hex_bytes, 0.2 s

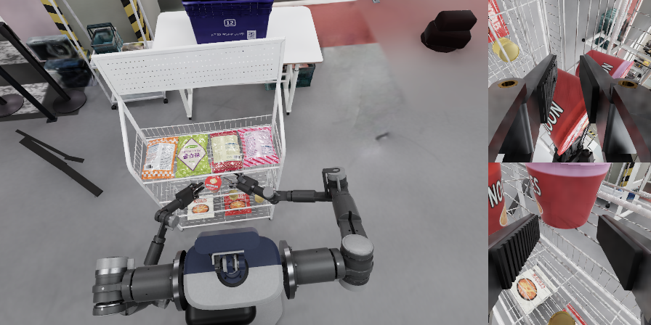R -125 1397 688, -74 35 58, 60 -6 80, 50. L -276 1383 615, 42 58 70, -9 -74 67, 20. Camera 1163, -2 87 48, 100 2 0

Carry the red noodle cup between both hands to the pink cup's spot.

8207F86F074A6B45B27A682B7FA8137EE806814BD8
